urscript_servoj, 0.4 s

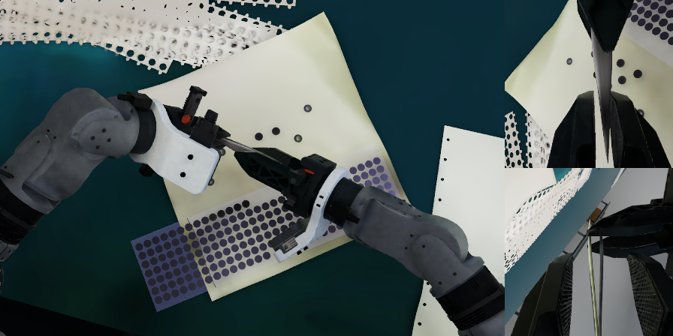R joints -31 -55 31 -11 -65 -28 -2, 296 -31 137, 47 84 -26, -30 44 85, 30. L joints -66 47 -49 6 -9 1 -62, 312 3 134, 10 -70 -71, -79 38 -48, 7. Camera 142 -25 858, 19 -1 -98, 1 -100 1
servoj([-0.5376, -0.9548, 0.5431, -0.1958, -1.1277, -0.4958, -0.0310]) # right
rq_move(161) # right
servoj([-1.1466, 0.8287, -0.8509, 0.1027, -0.1638, 0.0147, -1.0858]) # left
rq_move(234) # left

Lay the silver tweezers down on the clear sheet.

servoj([-0.5439, -0.9489, 0.5509, -0.1764, -1.1389, -0.4974, -0.0445]) # right
rq_move(205) # right
rq_move(255) # left
